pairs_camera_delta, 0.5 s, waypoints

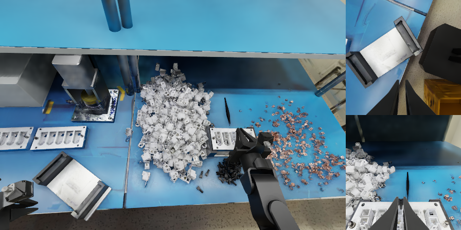R 217 54 517, -3 -73 68, 100 3 8, 7. L -306 199 343, 24 37 90, 41 80 -44, 9. Camera 553, 8 -50 -86

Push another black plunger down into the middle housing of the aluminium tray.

R: position x=-5 y=+8 z=+13 rotation rx=-0.4 ry=+0.1 rz=-0.2 grip=-5 | L: position x=+0 y=+0 z=+0 rotation rx=+0.0 ry=-0.1 rz=+0.0
